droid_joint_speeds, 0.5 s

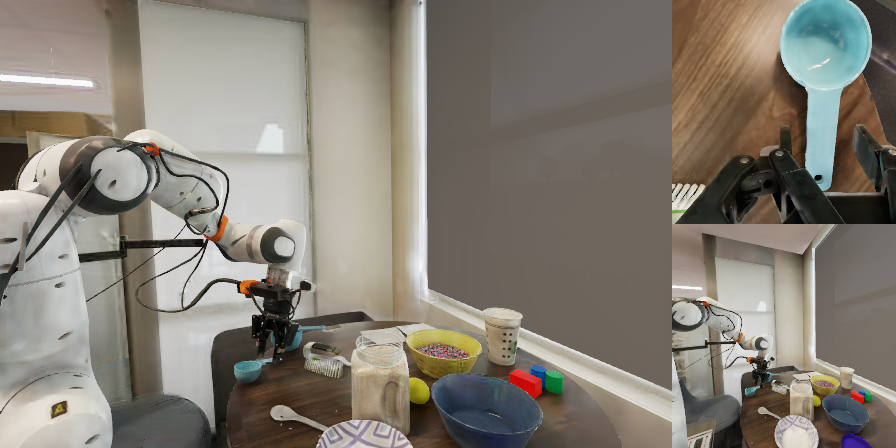R joints 20 -4 13 -127 1 105 1, 356 231 30, -27 -16 -95, -53 85 0, 50. Camera 160 -561 407, 44 89 -6, 90 -45 -2

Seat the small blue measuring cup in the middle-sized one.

[0.00, 0.01, 0.00, -0.02, 0.00, 0.02, 0.00, 0.43]
